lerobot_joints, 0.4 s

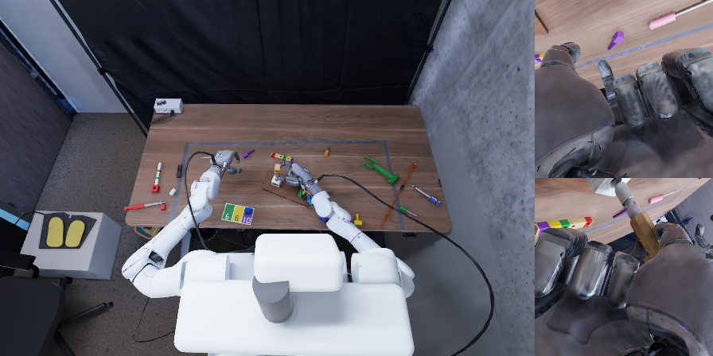R joints -57 -35 -35 -107 -11 -6 -9, 524 20 123, 20 84 -51, -97 24 1, 19, tips -49 -151 237, -47 -179 238, -25 -147 137, -3 -149 133, 15 -155 126. L joints 57 58 20 -128 27 35 -19, 547 193 149, 16 -23 -96, 95 30 8, 27, tips -71 148 226, -71 183 227, -35 153 129, -16 156 127, 5 164 120. Camera -160 41 1321, 48 2 -88, -1 -100 -2
{"right_j1.pos": -57.1, "right_j2.pos": -34.7, "right_j3.pos": -34.9, "right_j4.pos": -107.0, "right_j5.pos": -11.2, "right_j6.pos": -6.4, "right_j7.pos": -9.0, "right_grip.pos": 20, "right_thumb_x.pos": -48.5, "right_thumb_y.pos": -151.3, "right_thumb_z.pos": 236.8, "right_index_x.pos": -46.9, "right_index_y.pos": -179.1, "right_index_z.pos": 237.7, "right_middle_x.pos": -24.6, "right_middle_y.pos": -146.6, "right_middle_z.pos": 136.6, "right_ring_x.pos": -3.2, "right_ring_y.pos": -148.6, "right_ring_z.pos": 133.4, "right_little_x.pos": 15.0, "right_little_y.pos": -154.6, "right_little_z.pos": 125.9, "left_j1.pos": 57.5, "left_j2.pos": 57.9, "left_j3.pos": 19.8, "left_j4.pos": -128.5, "left_j5.pos": 27.0, "left_j6.pos": 34.5, "left_j7.pos": -19.3, "left_grip.pos": 29, "left_thumb_x.pos": -71.1, "left_thumb_y.pos": 148.5, "left_thumb_z.pos": 226.5, "left_index_x.pos": -70.8, "left_index_y.pos": 183.4, "left_index_z.pos": 227.0, "left_middle_x.pos": -34.5, "left_middle_y.pos": 152.9, "left_middle_z.pos": 128.6, "left_ring_x.pos": -15.7, "left_ring_y.pos": 155.7, "left_ring_z.pos": 126.8, "left_little_x.pos": 5.2, "left_little_y.pos": 164.0, "left_little_z.pos": 119.7}

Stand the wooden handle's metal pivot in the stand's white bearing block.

{"right_j1.pos": -56.7, "right_j2.pos": -33.9, "right_j3.pos": -35.4, "right_j4.pos": -105.1, "right_j5.pos": -11.2, "right_j6.pos": -4.7, "right_j7.pos": -9.8, "right_grip.pos": 0, "right_thumb_x.pos": -48.5, "right_thumb_y.pos": -151.3, "right_thumb_z.pos": 236.8, "right_index_x.pos": -46.9, "right_index_y.pos": -179.0, "right_index_z.pos": 237.7, "right_middle_x.pos": -24.6, "right_middle_y.pos": -146.6, "right_middle_z.pos": 136.6, "right_ring_x.pos": -3.2, "right_ring_y.pos": -148.6, "right_ring_z.pos": 133.4, "right_little_x.pos": 15.0, "right_little_y.pos": -154.6, "right_little_z.pos": 125.9, "left_j1.pos": 57.5, "left_j2.pos": 57.9, "left_j3.pos": 19.8, "left_j4.pos": -128.5, "left_j5.pos": 27.0, "left_j6.pos": 34.5, "left_j7.pos": -19.3, "left_grip.pos": 32, "left_thumb_x.pos": -70.7, "left_thumb_y.pos": 149.3, "left_thumb_z.pos": 226.2, "left_index_x.pos": -70.6, "left_index_y.pos": 182.8, "left_index_z.pos": 226.9, "left_middle_x.pos": -34.5, "left_middle_y.pos": 152.9, "left_middle_z.pos": 128.6, "left_ring_x.pos": -15.7, "left_ring_y.pos": 155.6, "left_ring_z.pos": 126.9, "left_little_x.pos": 5.2, "left_little_y.pos": 164.0, "left_little_z.pos": 119.6}
